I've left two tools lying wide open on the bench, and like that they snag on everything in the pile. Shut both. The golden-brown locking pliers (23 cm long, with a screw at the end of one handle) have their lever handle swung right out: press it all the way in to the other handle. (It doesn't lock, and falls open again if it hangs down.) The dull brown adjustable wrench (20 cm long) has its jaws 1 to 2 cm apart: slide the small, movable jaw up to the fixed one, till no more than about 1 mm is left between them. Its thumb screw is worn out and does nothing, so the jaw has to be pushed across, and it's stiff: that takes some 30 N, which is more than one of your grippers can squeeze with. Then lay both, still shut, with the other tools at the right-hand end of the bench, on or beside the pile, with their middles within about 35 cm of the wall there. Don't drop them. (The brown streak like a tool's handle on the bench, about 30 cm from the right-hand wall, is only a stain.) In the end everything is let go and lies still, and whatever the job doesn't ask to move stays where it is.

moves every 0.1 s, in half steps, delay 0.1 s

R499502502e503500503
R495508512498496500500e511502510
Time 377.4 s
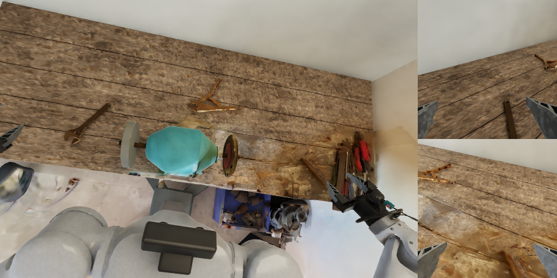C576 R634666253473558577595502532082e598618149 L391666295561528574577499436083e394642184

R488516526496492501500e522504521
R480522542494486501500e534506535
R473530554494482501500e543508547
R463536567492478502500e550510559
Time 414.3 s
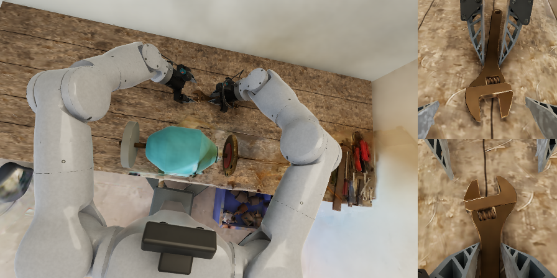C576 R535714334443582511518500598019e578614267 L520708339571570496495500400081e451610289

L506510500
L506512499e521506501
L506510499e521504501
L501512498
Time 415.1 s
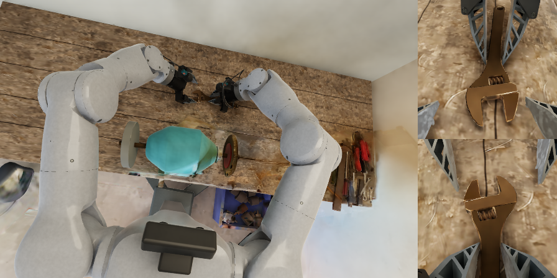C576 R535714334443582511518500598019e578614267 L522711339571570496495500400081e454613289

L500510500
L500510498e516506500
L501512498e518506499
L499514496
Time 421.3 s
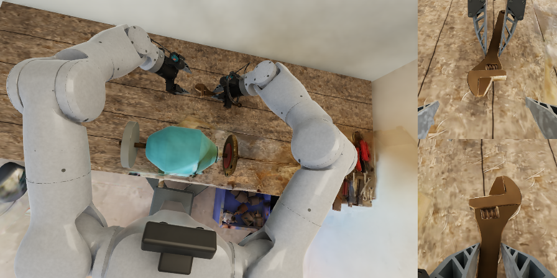C576 R539703336443581513524501597019e581606263 L513693340571570496494500400081e452597286

R846498536503604495490e602498431
R740498509501568496490e570498449
R770500466501576498490e570502437
R842502417502604501490e585506412
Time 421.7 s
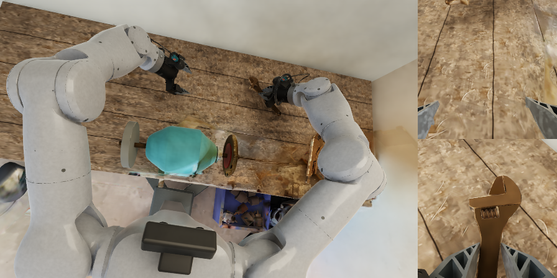C576 R590702341460582542572500570019e596606253 L513693340571570496494500400081e452597286

R780510418499576496490e567508429
R742514380500570498490e558514427
R754514346500584502490e557514415
R698520363496560499490e543514433
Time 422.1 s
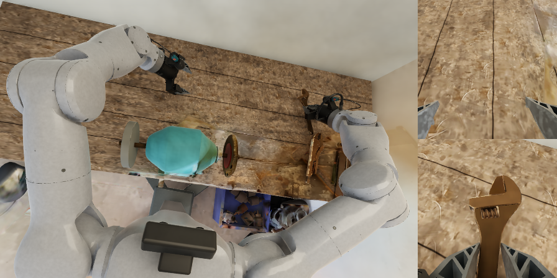C576 R646703323490581558598500518019e608607240 L513693340571570496494500400081e452597286

R629518384498542500490e528512449
R591508419502534501490e517508463
R566512434498522499490e512506474
R514502484
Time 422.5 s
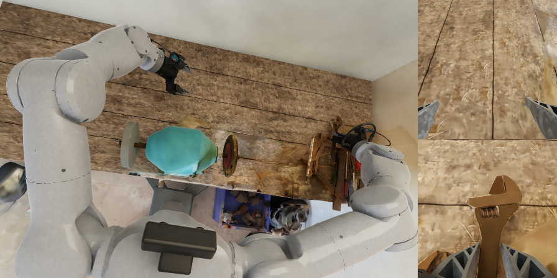C576 R673707301508582557599500486019e614610229 L513693340571570496494500400081e452597286

R501496504
hold
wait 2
R500504502
R500510502
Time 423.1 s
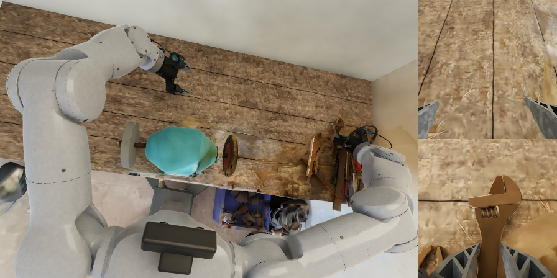C576 R674707300508582557599500485019e615611229 L513693340571570496494500400081e452597286

R500516500
R500516498
R500512500
R500510500
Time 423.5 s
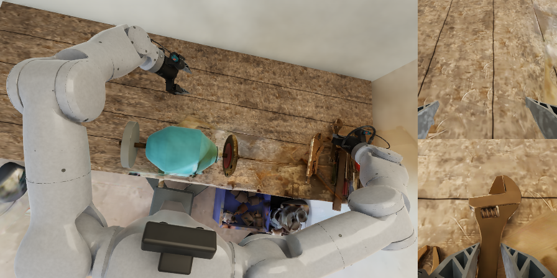C576 R674709300508582557599500485019e614612229 L513693340571570496494500400081e452597286

R498510500
R498512500
R500512500
R500512500
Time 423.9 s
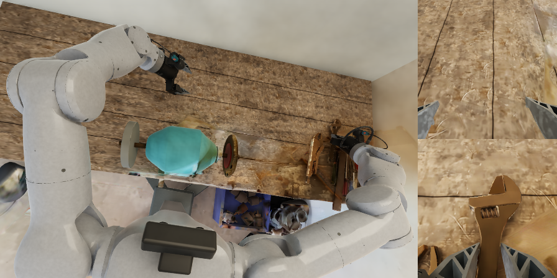C576 R674711300508582557599500485019e614614230 L513693340571570496494500400081e452597286

R500510500
R500510500
R500510500
R500512500
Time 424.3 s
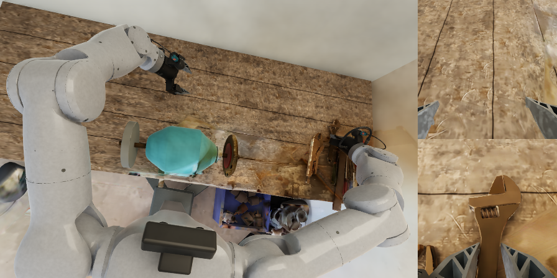C576 R674712300508582557599500485019e614615230 L513693340571570496494500400081e452597286

R500510500
R500506500
hold
hold
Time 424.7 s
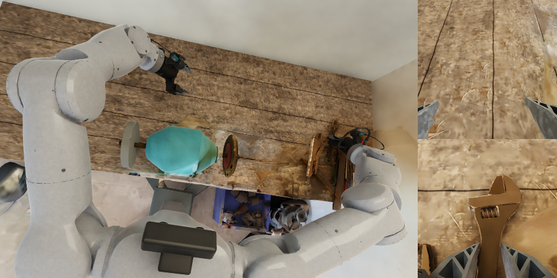C576 R674714300508582557599500485019e614616231 L513693340571570496494500400081e452597286

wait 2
R498500500500500498515
R500500500500500498515
R500500500500500498513
hold
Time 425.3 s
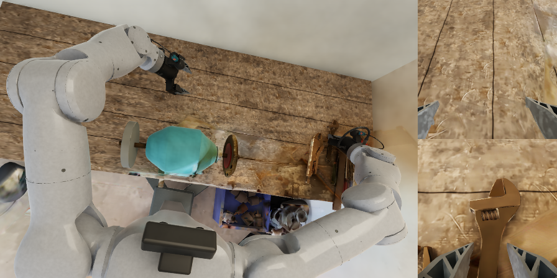C576 R674714301509582557599500485032e614616231 L513693340571570496494500400081e452597286

R499502496
hold
hold
R500482500
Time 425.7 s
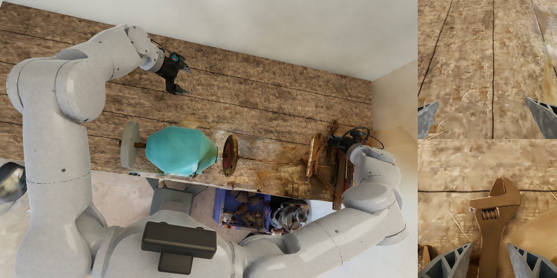C576 R674714300509582557599499485032e614615231 L513693340571570496494500400081e452597286

R500462500
R501422504500500502540
R502394501502500501540
R501422506504502499536
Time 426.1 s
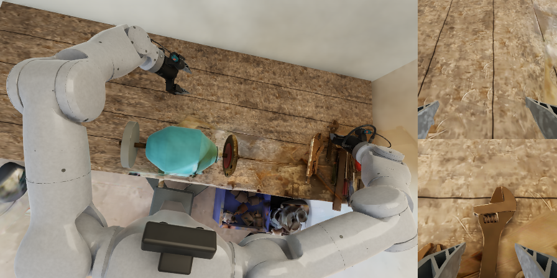C576 R674704300509583555599499486056e614609229 L513693340571570496494500400081e452597286

R500468506504502501517
R496498501500500502506
hold
hold
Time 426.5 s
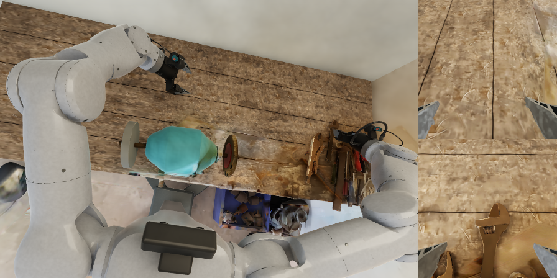C576 R674697301509582557599499485081e614604227 L513693340571570496494500400081e452597286

hold
hold
hold
hold
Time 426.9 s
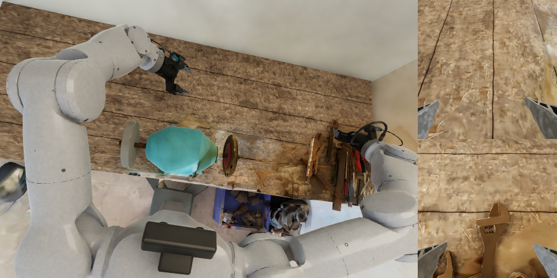C576 R674697301509582557599499485081e614604227 L513693340571570496494500400081e452597286

hold
hold
hold
hold
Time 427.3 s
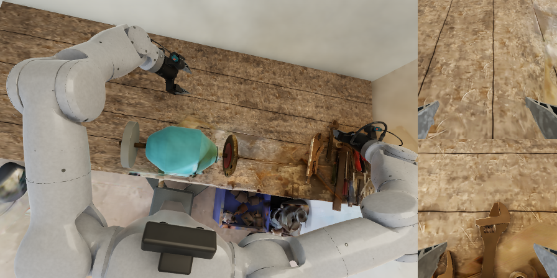C576 R674697301509582557599499485081e614604227 L513693340571570496494500400081e452597286

hold
hold
hold
hold
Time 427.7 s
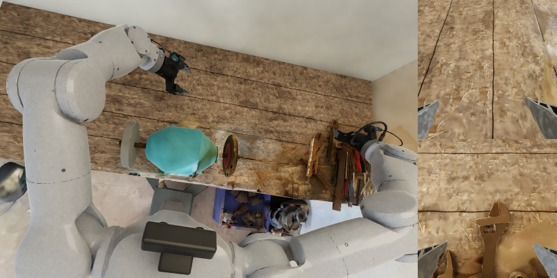C576 R674697301509582557599499485081e614604227 L513693340571570496494500400081e452597286

done
